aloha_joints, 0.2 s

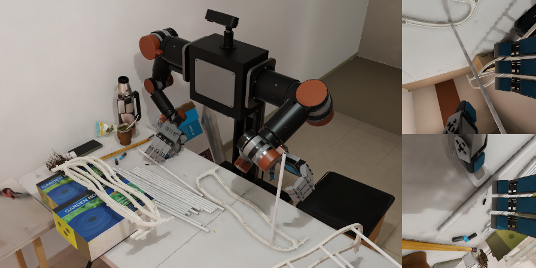R joints 91 -71 2 74 -111 -68 -82, 234 -222 24, 37 -36 -86, -91 2 -41, 33, tips -98 -65 136, -99 -111 135, -73 -127 132, -46 -142 128. L joints -144 -103 -107 -86 81 -122 -95, 269 484 280, 90 0 -44, -13 96 -25, 53, tips -101 60 139, -106 127 140, -79 142 138, -49 152 132. Camera 1417 1106 1380, -62 -55 -56, -67 75 0
[-2.513, -1.805, -1.861, -1.492, 1.419, -2.129, -1.657, 0.36, -0.101, 0.060, 0.139, -0.106, 0.127, 0.140, -0.079, 0.142, 0.138, -0.049, 0.152, 0.132, 1.591, -1.237, 0.040, 1.286, -1.936, -1.190, -1.436, 0.23, -0.098, -0.065, 0.136, -0.099, -0.111, 0.135, -0.073, -0.127, 0.132, -0.046, -0.142, 0.128]

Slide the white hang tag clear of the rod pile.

[-2.513, -1.805, -1.861, -1.492, 1.419, -2.129, -1.657, 0.37, -0.101, 0.060, 0.139, -0.106, 0.127, 0.140, -0.079, 0.142, 0.138, -0.049, 0.152, 0.132, 1.563, -1.286, 0.023, 1.258, -1.944, -1.213, -1.465, 0.25, -0.099, -0.065, 0.136, -0.099, -0.110, 0.135, -0.073, -0.126, 0.131, -0.046, -0.142, 0.128]
